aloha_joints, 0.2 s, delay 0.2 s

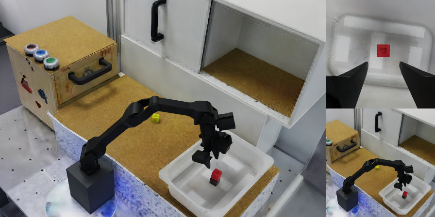R joints -47 130 121 -67 11 35, 313 -390 111, 2 -31 -95, -99 -11 2, 60. Camera -565 -838 1184, 59 48 -65, 67 -74 6
[-0.826, 2.269, 2.116, -1.167, 0.199, 0.603, 0.69]

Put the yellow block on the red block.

[-0.808, 2.237, 2.154, -1.245, 0.206, 0.627, 0.69]
